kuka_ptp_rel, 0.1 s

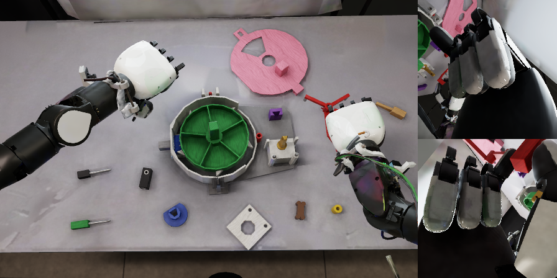R joints -44 -41 37 64 46 -127, 399 -252 106, 14 19 -97, -99 0 -14, 17, tips 33 90 71, 37 50 76, 25 72 2, 41 69 -11, 56 66 -23. L joints 17 -54 59 140 -2 -65, 484 131 165, -11 -34 -93, 77 -63 14, 27, tips 29 -100 73, 32 -51 80, 11 -76 7, 25 -76 -5, 41 -76 -18. Camera 149 -4 856, 33 4 -94, 1 -100 -3

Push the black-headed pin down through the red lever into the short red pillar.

R: PTP_REL {A1 -0.37, A2 0.30, A3 1.04, A4 -4.61, A5 -2.61, A6 3.08}
R: GRIP(0.0)
L: PTP_REL {A1 3.29, A2 1.90, A3 -1.97, A4 2.48, A5 3.95, A6 -4.71}
L: GRIP(34.3)
